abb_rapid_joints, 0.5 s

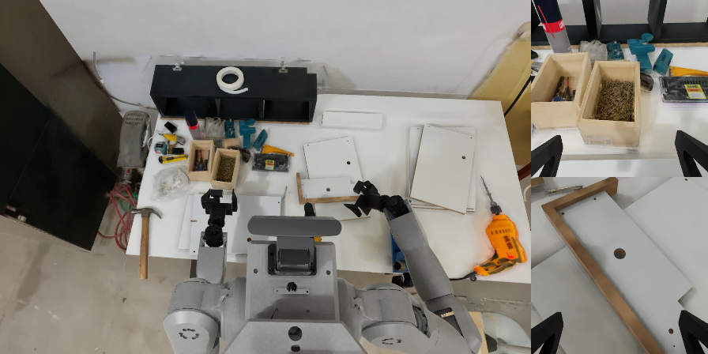R joints 18 -45 2 110 -8 -25 46, 459 -285 120, 44 57 -69, 83 -55 8, 90. L joints -31 5 2 -125 4 26 0, 450 241 172, 93 -1 -36, -2 -100 -2, 89. Camera -25 47 1440, 39 2 -92, 2 -100 -1
T_ROB_R: MoveAbsJ [17.7,-45.4,1.9,109.8,-8.2,-25.1,46.0], vmax, fine, tool0;
T_ROB_R: g_MoveTo 89.6;
T_ROB_L: MoveAbsJ [-30.6,4.6,1.9,-125.2,3.5,26.1,0.4], vmax, fine, tool0;
T_ROB_L: g_MoveTo 89.3;

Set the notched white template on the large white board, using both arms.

T_ROB_R: MoveAbsJ [3.5,-52.9,13.2,100.4,-4.4,-16.5,62.5], vmax, fine, tool0;
T_ROB_R: g_MoveTo 89.4;
T_ROB_L: MoveAbsJ [-30.7,4.5,1.8,-125.1,3.4,25.8,0.3], vmax, fine, tool0;
